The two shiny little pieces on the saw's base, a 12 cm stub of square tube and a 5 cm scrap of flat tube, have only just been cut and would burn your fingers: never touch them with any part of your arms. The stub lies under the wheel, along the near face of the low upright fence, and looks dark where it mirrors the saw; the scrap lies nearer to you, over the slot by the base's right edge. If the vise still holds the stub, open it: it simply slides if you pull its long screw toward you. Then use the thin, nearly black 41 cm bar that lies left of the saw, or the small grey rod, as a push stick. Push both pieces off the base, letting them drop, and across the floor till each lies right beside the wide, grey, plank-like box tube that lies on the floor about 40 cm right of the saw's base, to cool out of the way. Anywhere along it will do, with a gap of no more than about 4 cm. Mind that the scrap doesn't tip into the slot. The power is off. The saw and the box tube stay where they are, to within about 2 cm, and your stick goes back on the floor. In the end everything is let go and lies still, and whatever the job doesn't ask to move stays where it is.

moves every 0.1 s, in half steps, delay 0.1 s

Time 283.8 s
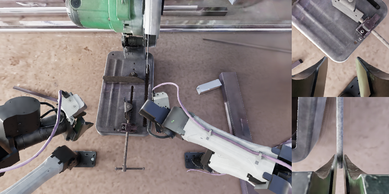C571 R521665278495595531598499520010 L454624278559566548563500423045

R499496504
R499496504
R499496504
R501496504
R501496504
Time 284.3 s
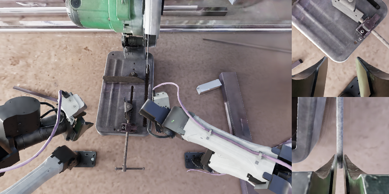C571 R521665278495595531598499519010 L454624278559566548563500423045

hold
hold
hold
hold
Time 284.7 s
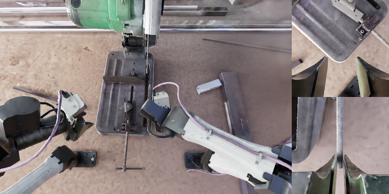C571 R522665278495595532598499519010 L454624278559566548563500423045

hold
R504502501497498499491
R509506501
R519508500496498499491
R528512496493496498491
R543514491496494499491
R555514482496490499491
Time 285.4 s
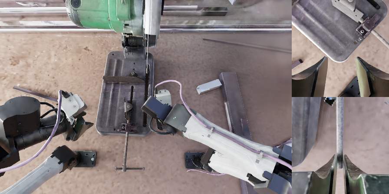C571 R524665281496595532599498517010 L454624278559566548563500423045

R561512476503480503491
R555510476510472505491
R535510479508472506491
R520510484511470507491
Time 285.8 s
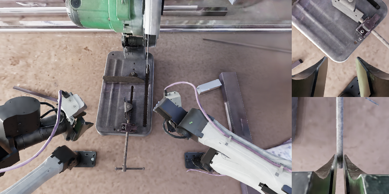C571 R534665279495593536598497522010 L454624278559566548563500423045

R511514490511470507491
R512518487511472507491
R507514491509476507491
R502514493508478510491
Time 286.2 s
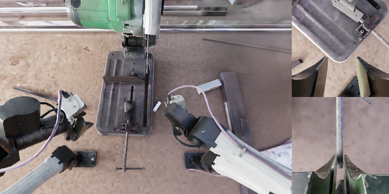C571 R538665277489591541595497532010 L454624278559566548563500423045

R499518492508476510491
R500520489508474510491
R498518488508472510491
R493516492506476511491
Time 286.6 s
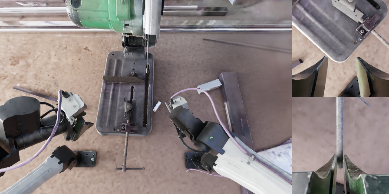C571 R541666277485588544592496539010 L454624278559566548563500423045

R487514494501482510491
R483514495499486509491
R482512496499488509491
R483512495498490507491
